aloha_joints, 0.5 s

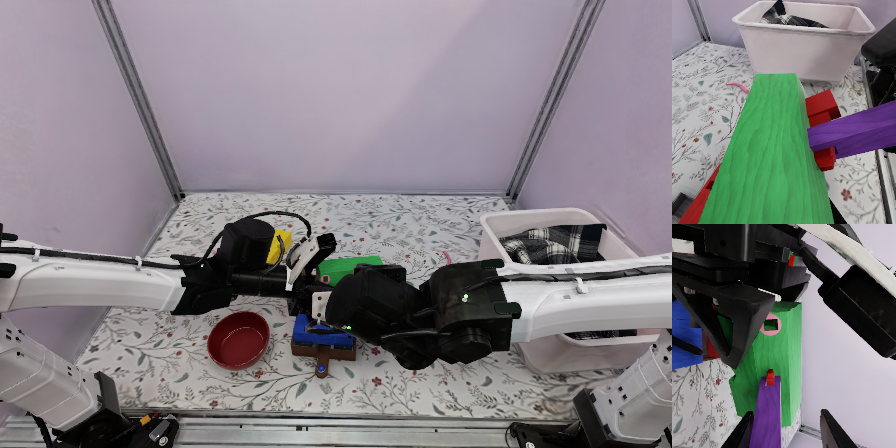R joints 84 94 78 -39 55 -32, 169 -26 241, 85 26 -46, 48 -2 88, 44. L joints -52 85 44 16 22 6, 208 18 179, 21 -90 -38, -97 -25 5, 44. Camera -172 9 649, 77 2 -64, 2 -100 -1
[-0.909, 1.478, 0.768, 0.284, 0.380, 0.101, 0.46, 1.474, 1.635, 1.359, -0.681, 0.953, -0.561, 0.47]

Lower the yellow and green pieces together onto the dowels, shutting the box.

[-0.909, 1.478, 0.768, 0.284, 0.380, 0.101, 0.00, 1.465, 1.636, 1.330, -0.643, 0.925, -0.587, 0.46]
